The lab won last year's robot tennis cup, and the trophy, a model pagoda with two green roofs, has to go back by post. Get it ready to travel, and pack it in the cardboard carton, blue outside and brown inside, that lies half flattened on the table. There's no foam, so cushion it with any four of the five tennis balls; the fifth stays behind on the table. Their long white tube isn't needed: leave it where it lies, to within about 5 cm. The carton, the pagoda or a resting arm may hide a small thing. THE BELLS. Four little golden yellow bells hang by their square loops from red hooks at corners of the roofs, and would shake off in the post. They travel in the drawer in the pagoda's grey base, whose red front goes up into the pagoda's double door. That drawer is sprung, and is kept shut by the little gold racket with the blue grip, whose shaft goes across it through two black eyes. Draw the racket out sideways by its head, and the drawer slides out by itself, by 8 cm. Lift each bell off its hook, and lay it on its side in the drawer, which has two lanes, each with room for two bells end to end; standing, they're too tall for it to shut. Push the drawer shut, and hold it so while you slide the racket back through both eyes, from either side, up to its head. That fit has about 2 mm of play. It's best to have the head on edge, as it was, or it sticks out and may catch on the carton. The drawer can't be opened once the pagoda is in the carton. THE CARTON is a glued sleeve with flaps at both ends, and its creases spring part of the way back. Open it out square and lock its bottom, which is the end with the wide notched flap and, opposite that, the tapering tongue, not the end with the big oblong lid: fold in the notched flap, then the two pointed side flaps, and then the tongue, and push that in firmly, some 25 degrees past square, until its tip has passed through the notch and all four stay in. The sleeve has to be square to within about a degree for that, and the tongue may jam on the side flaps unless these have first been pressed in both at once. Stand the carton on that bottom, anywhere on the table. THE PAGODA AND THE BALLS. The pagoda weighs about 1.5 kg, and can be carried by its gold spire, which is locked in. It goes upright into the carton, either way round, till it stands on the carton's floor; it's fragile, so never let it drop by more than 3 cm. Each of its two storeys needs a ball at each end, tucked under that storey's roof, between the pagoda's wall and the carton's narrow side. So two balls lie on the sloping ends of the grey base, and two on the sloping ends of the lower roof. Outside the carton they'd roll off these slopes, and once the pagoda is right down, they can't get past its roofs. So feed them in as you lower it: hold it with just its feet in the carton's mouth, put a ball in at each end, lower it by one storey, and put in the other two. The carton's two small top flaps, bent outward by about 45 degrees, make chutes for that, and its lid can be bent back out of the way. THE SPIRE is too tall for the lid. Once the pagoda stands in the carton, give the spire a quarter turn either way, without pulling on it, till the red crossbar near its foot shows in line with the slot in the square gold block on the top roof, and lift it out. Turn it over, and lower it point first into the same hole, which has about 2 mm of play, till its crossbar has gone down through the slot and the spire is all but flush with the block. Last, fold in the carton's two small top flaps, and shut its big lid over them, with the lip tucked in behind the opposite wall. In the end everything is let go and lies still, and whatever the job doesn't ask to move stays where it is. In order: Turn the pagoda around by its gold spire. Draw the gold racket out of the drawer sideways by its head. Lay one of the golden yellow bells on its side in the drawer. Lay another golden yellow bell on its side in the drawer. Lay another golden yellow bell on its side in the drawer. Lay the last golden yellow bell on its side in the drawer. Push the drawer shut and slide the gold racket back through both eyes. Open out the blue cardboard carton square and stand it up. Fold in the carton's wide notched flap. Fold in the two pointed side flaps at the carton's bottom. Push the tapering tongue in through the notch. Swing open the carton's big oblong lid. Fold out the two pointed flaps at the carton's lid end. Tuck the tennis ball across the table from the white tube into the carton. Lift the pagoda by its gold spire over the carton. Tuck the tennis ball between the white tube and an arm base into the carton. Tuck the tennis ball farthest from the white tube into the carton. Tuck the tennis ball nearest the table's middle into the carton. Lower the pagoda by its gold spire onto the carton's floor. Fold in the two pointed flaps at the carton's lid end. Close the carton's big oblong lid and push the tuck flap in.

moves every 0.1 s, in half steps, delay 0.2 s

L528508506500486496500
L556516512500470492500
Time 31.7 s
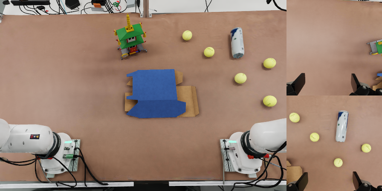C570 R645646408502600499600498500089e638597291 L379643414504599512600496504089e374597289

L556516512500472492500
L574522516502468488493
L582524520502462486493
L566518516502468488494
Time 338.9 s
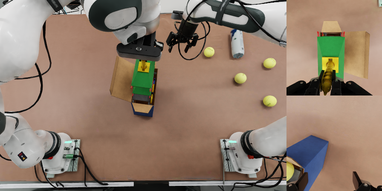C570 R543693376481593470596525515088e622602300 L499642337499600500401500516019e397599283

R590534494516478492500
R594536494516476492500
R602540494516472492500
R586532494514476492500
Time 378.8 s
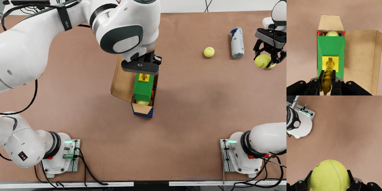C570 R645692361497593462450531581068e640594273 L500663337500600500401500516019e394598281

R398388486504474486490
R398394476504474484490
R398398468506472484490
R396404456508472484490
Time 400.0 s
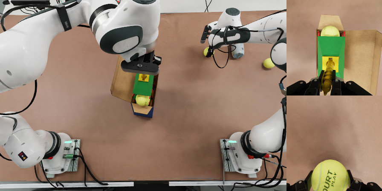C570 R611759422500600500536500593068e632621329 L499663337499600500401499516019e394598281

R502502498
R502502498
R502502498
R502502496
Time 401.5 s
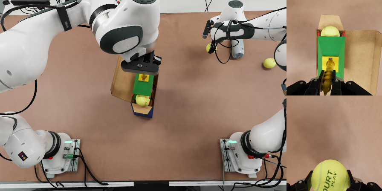C570 R612750424502600499536500593068e632618326 L499663337499600500401499516019e394598281

R490480486
R492480486
R494480486
R496486486
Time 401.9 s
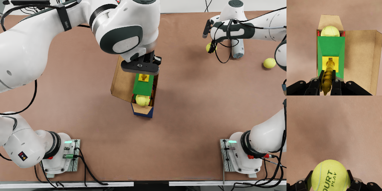C570 R612749423502600499536500593068e632617326 L499663337499600500401499516019e394598281

R498492490
R498498494
hold
R498504502
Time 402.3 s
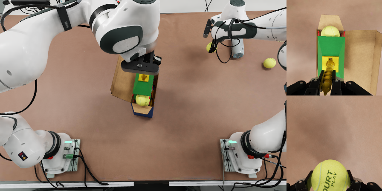C570 R611746422501600499535500594068e633616324 L499663337499600500401499516019e394598281

R498504504
R498504506
R498504506
R498504506
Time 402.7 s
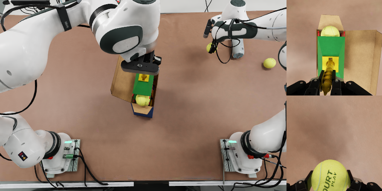C570 R611746421500600499536501593068e632615323 L499663337499600500401499516019e394598281

R498504506
R498504506
R498504506
R466480490500514504490
R432458476498530506490
R404432460494542508490
R390410446492548506490
R388398438490550506490
R394392436488550506490
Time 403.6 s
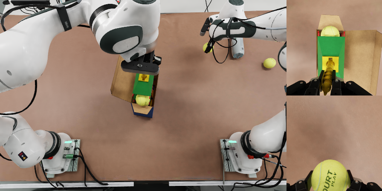C570 R602742419495600498547504588068e631614321 L499663337499600500401499516019e394598281

R400396434486550506490
R404400434486550506490
R406402438484550506490
R404402440484548504490
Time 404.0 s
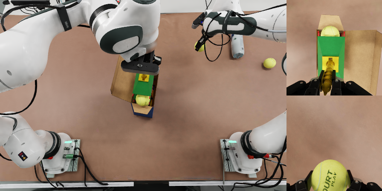C570 R583728411489599494566512574068e627608314 L500663337499600500401499516019e394598281

R402402442482548504490
R398402446480546504490
R396402446478546504490
R396404448478546504490
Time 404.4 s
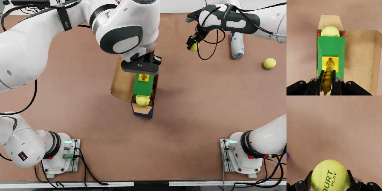C570 R568714402483598489581520555068e625605307 L500663337499600500401499516019e394598281

R394408450476544502490
R394410450474544502490
R402422454476540500490
R412434460476536500490
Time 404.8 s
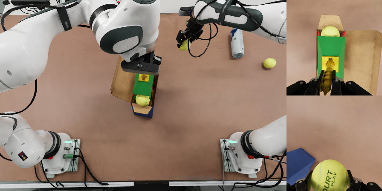C570 R551701394476596483590528534068e623603304 L500663337499600500401499516019e394598281

R420444464478532500490
R448462478484522498490
R444468480482522498490
R436470478480524498490
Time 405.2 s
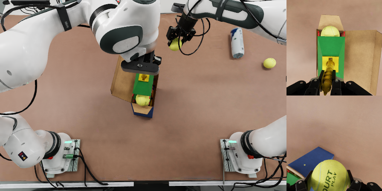C570 R537691387471593478593533516068e621603303 L500663337499600500401500516019e394598281

R422468472476528498490
R438476482482520496490
R434480480480520496490
R430480478476522494490
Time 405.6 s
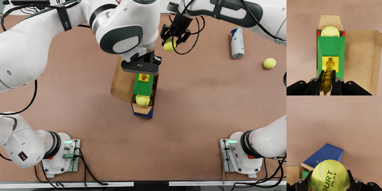C570 R528687382468591473594534504068e619604304 L500663337499600500401500516019e394598281

R418480472474526494490
R418496462476522494490
R422510456480518496490
R446514466486512496490
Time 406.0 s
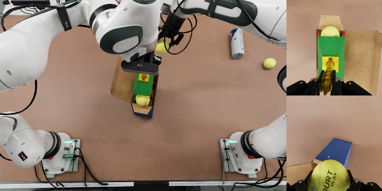C570 R518684377466588468594534492068e616606306 L500663337499600500401500516019e394598281

R462522470490510496490
R474526476496508496490
R480528476498508496490
R486526478498508496490
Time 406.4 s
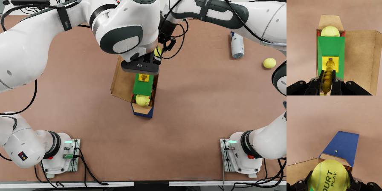C570 R510686371465586463594532486068e613608307 L500663337499600500401500516019e394598281

R490524478498508496490
R492520480498506496490
R494518482500506496490
R496512486500506496490
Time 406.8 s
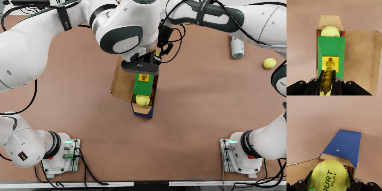C570 R508690368465586462594532486068e613608307 L500663337499600500401500516019e394598281

R496512486500506496490
R496512486500506496490
R496512484500508496490
R496514484500508496490
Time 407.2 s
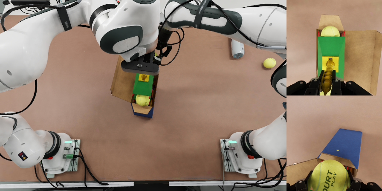C570 R507692366465586462594532486068e612608307 L500663337499600500401500516019e394598281

R498510486500508496490
R502504490500506496490
R504500494500506496490
R504498496500506496490
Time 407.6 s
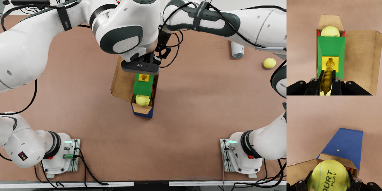C570 R505694365465585462594532485068e612608307 L500663337499600500401500516019e394598281

R504498496500506496521
R504498496500506496521
R504498496500506496521
R504498496502504498516
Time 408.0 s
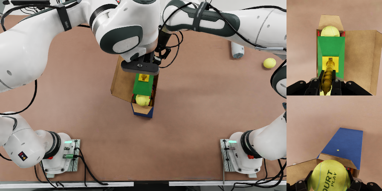C570 R505694365465585462594532485070e612608306 L500663337499600500401500516019e394598281

R504500496
R504502498
R504502498
R502502502
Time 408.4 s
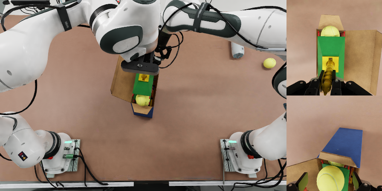C570 R506693364465586463593531483089e612607306 L500663337499600500401499516019e394598281

R502502504
R500502504
hold
hold
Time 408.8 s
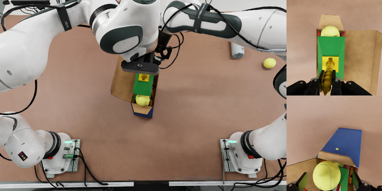C570 R506693364465586463593531483089e613607305 L500663337499600500401500516019e394598281

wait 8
R510478518
R520456536
R524446542
R532434548
R536428554
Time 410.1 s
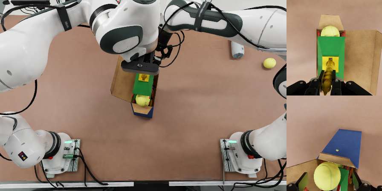C570 R507691366464586464593531482089e613607305 L500663337499600500401500516019e394598281

R534438548
R532448560492502506494
R528458572488506514494
R520474564486506514495
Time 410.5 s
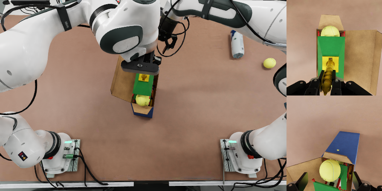C570 R511681373463586465593532481089e614607306 L500663337499600500401500516019e394598281

R518478572484510522493 L500510500
R514476578480512528493 L500520500
R510478564484510526493 L500522500
R512474572484512530492 L498530500
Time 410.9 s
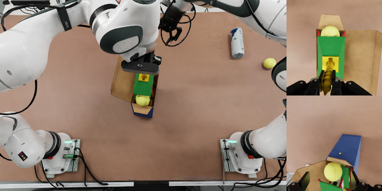C570 R515677383455581464589538474080e616609310 L500663337499600500401500516019e394598281

R512472578484514532493 L498538500
R510474564486510528493 L496536498
R514472574488512530493 L494538498
R514470578488514532493 L492538498
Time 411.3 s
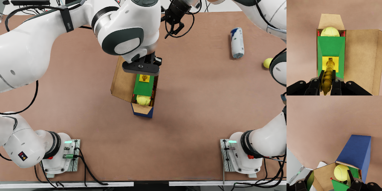C570 R517674394441572463580547464069e619612316 L500666337500600500401500516019e394598281

R510472566490512528493 L492532498
R512472574492516530492 L490534496
R512470582494518534492 L490536498
R508472572496516530493 L490532498
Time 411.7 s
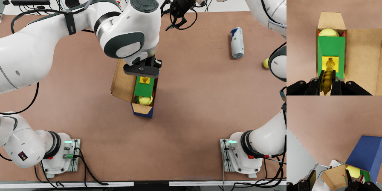C570 R520671404429561465570555455062e621614320 L501670337500600499401500516019e394598281

R512472578496518530492 L490534498
R512468586496520532493 L490536498
R508470574498516530492 L490532498
R512470580500518532492 L490534498
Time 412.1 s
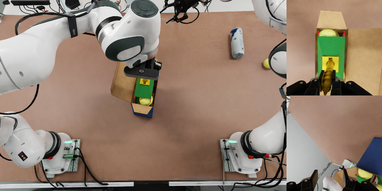C570 R522668414418550472557563447051e624616323 L501673337500600499401500516019e394598281

R512468586500520534493 L490536498
R510470574500518530493 L488532498
R506476550500512520500 L488536498
R500482530500504514500 L488540498
